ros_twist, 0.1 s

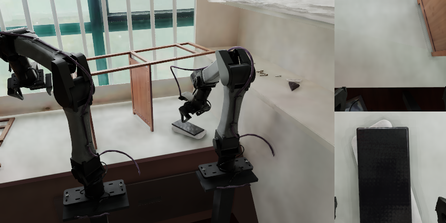R 322 -214 88, 37 16 -92, 43 -90 2, 90. L 271 405 303, 44 -5 -90, 2 -100 6, 90. Camera -728 187 728, 85 -23 -48, -26 -96 0

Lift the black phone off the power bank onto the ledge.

right_twist: {linear: {x: 0.001, y: 0.004, z: -0.001}, angular: {x: 0.02, y: -0.03, z: 0.03}}
right_gripper: {position: 0.090}
left_twist: {linear: {x: 0.000, y: 0.000, z: 0.000}, angular: {x: 0.00, y: 0.00, z: 0.00}}
left_gripper: {position: 0.090}
